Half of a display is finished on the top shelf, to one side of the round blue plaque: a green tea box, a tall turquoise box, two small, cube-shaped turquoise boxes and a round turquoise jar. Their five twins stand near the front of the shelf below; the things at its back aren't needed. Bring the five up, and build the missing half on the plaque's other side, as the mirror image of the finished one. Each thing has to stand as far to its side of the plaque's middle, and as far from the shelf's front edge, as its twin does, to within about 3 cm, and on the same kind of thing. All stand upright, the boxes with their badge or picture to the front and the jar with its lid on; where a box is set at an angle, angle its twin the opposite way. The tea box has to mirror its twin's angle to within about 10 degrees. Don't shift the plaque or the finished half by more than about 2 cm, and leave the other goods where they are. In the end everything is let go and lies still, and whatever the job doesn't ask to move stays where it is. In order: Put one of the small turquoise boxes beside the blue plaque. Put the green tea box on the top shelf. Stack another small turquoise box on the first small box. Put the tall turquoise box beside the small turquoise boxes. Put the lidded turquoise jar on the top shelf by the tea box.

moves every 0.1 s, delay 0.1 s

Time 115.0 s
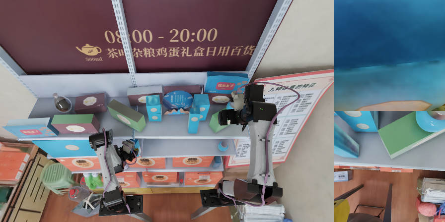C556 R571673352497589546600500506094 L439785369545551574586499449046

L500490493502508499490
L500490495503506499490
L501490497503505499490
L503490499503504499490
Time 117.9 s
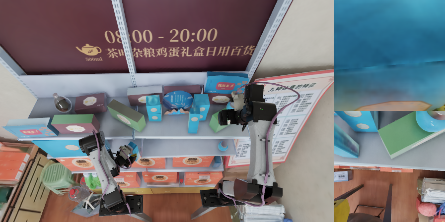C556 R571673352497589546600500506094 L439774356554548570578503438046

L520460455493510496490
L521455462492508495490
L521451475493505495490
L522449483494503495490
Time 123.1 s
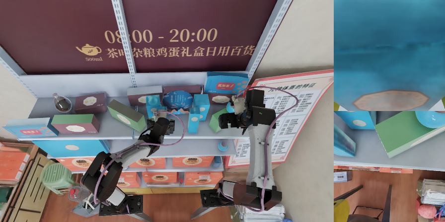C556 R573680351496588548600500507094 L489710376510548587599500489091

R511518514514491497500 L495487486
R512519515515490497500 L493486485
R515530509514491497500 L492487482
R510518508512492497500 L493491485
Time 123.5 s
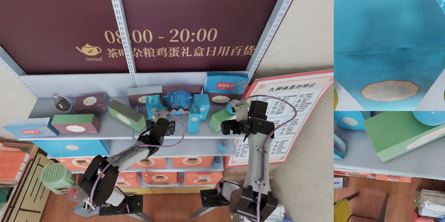C556 R577690352494584554599499512094 L489707373510548587599500489094

R508516508511493498500 L492494484497499501500
R509518506510494498500 L492497482496499502500
R512530499507496500500 L491495479496499503500
R508521499505496500500 L492496482497499502500
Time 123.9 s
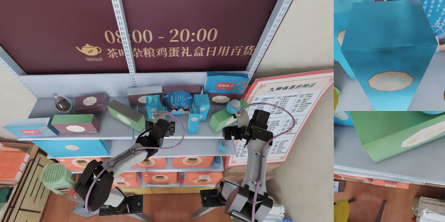C556 R581700351493581558599498515094 L488703370510548587599500489094

R507520500505496500500 L488496482497498502500
R507522500505496500500 L484497480497498502500
R509534495503498502500 L481496476497499502500
R506525496503498502500 L483499480497499502500
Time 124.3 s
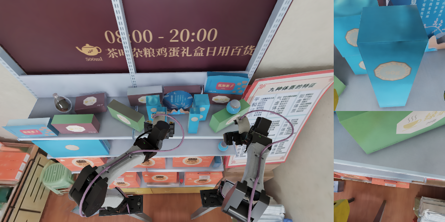C556 R584710349492581558599499515094 L487700366509547588599499490094

R507524500506496501500 L478502482496498502500
R509527503508495500500 L472506482496498503500
R511537501508495501500 L464507480496498503500
R507527502507495500500 L471505484497498503500
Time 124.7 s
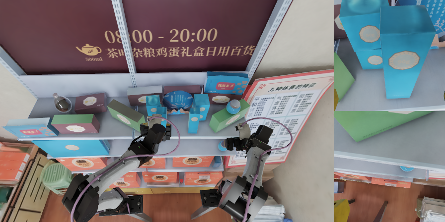C556 R587720346490580559599501514094 L482698361508547588600499491094

R508524505509494499500 L469504485497498503500
R510525507511494499500 L466507484497499503500
R512536505510494500500 L456509480496498504500
R507527504508495500500 L468508483496500503500
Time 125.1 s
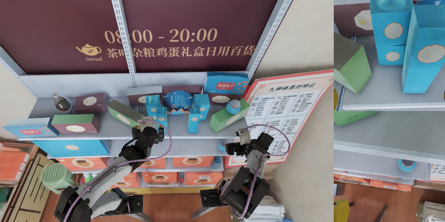C556 R591731345488578562599502516094 L472696357504545589600498497094

R507524507510494498500 L471508485496500503500
R509524509513495497500 L469514486496500503500
R510535506512495499500 L459517484496497503500
R506525505510496499500 L470514486496499503500
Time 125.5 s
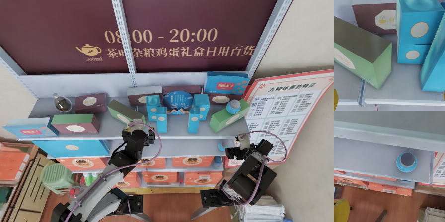C556 R593743345486575565598503518094 L461695354499543590600498502094

R508522508511496498500 L473512486496501502500
R510522511513496496500 L471515486496501502500
R509534508512496499500 L463519483495500503500
R505525505510496499500 L476516485495502503500
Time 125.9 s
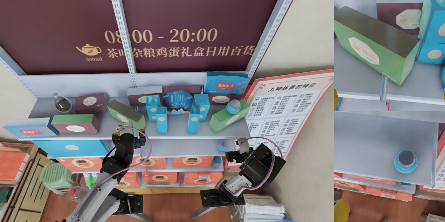C556 R595754345484571568598504519094 L449696351493542591600498509094

R506521509512497497500 L479517485495504502500
R508522512514497496500 L477520483495504502500
R506534511513497498500 L468523480495502502500
R504523508510498499500 L481518483496504501500
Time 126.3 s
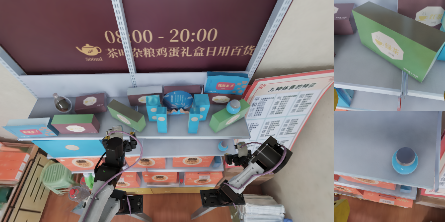C556 R597766346482567572598504520094 L437698348488541590599499514094

R508519514512498496500 L487517484496506501500
R512519518513498495500 L487519482496507501500
R509532517512499498500 L479522478496505501500
R503522511509499500500 L489519483496506500500
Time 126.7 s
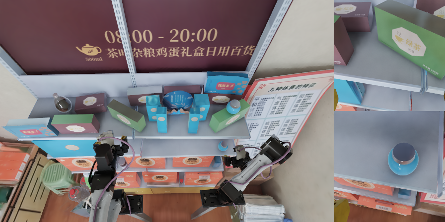C556 R598777348483563576598502521094 L427699343483540590598500519094

R502519514510500500500 L497516485497509500500
R502516517510500500500 L501517487497510499500
R500523516509500501500 L496516485497508499500
R495521513507499503500 L499515487497508499500
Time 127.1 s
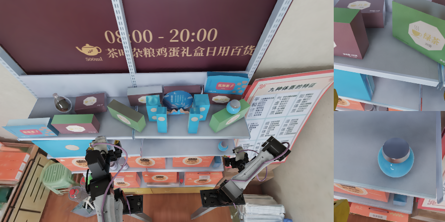C556 R601786352485558580598499519094 L420701338480539590598501521094

R494514513506499502500 L507512492498509498500
R494509513505499502500 L512511495498509498500
R492507511504499503500 L513510497498508498500
R492507508503499503500 L512509497498507498500
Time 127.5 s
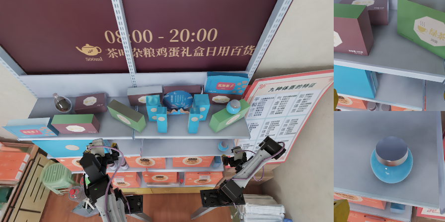C556 R602791356486554583598497519094 L417702336481539590598501520094

R491508505501500504500 L510510497498506498500
R491508504501500504500 L509509496498505498500
R491509504500499503500 L508508497498504498500
R491510504500500503500 L504505498498502499500
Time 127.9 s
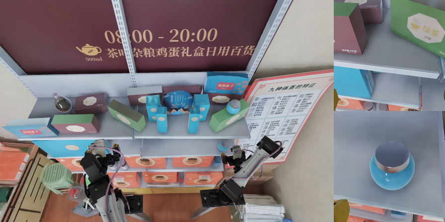C556 R601793359485552584598498519094 L420704336486540591599501515094

R493508502 L502503499
R493507499
R494505497
R494505497
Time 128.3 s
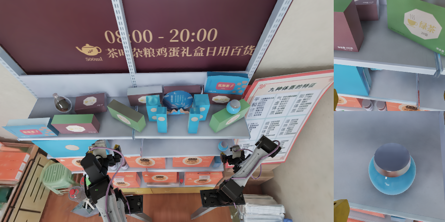C556 R601794361485551585598498519094 L420705335487541590599500514094

R493506497
R493506497
R494505497
R496502498
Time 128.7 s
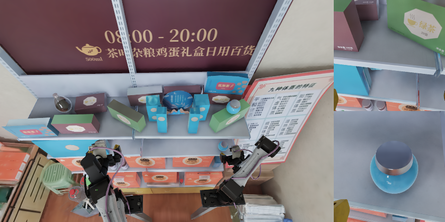C556 R600795360484551584598499519094 L421705335487541590599500514094

hold
hold
hold
hold
